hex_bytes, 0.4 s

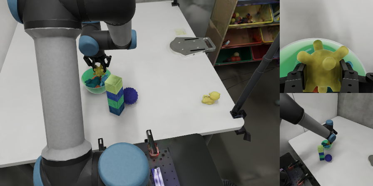R -199 761 801, 0 100 0, 100 0 -8, 37. Camera 864, 0 76 65, 100 0 0

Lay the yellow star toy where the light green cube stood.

8028106DC800800800FF1
